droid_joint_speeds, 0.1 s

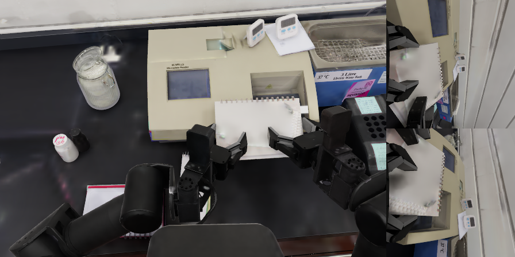R joints -9 -12 -19 -150 -52 89 -7, 449 -186 185, 85 38 -37, 36 -92 -12, 86. L joints -32 29 -51 -137 68 35 62, 428 -49 187, 87 -42 -25, -40 -91 13, 68. Camera 5 7 859, 54 3 -84, 2 -100 -3

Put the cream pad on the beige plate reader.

[-0.52, -0.09, 0.31, 0.55, -0.73, -0.05, -0.88, 0.24, -0.19, 0.16, 0.32, 0.14, 0.37, 0.07, -0.25, 0.40]
